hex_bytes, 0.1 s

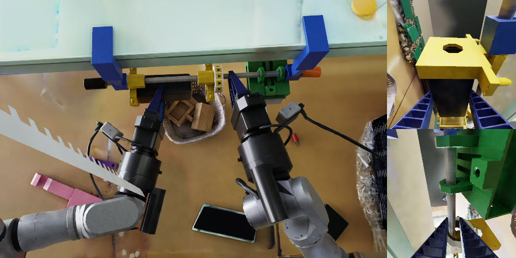R 84 593 264, -20 17 97, 0 99 -17, 21. L -76 641 248, 19 -1 98, 0 -100 -1, 53. Camera 924, 0 97 24, 100 0 0

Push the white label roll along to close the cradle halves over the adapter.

800800800800800800CB9800800800800800800E2A
